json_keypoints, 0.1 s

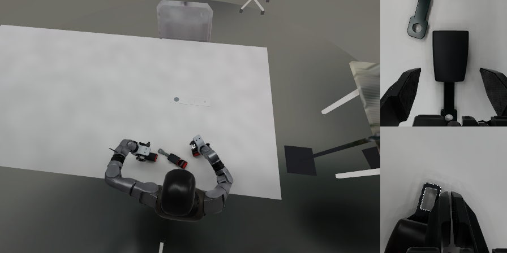R 333 -48 13, 49 40 -77, 63 -78 -1, 2. L 219 247 56, -7 -42 -91, -99 14 1, 70. Camera 25 -26 1066, 38 3 -93, 10 -99 1
{"right": {"points": [274.1, -96.3, 105.0, 326.6, -39.3, 12.7, 340.3, -56.4, 12.6]}, "left": {"points": [227.1, 297.4, 164.4, 174.7, 253.5, 56.0, 263.9, 241.0, 55.3]}}

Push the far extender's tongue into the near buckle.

{"right": {"points": [268.5, -73.3, 107.4, 320.3, -17.7, 13.9, 334.2, -35.0, 13.9]}, "left": {"points": [227.0, 297.2, 164.3, 174.3, 253.4, 56.0, 263.7, 240.8, 55.2]}}
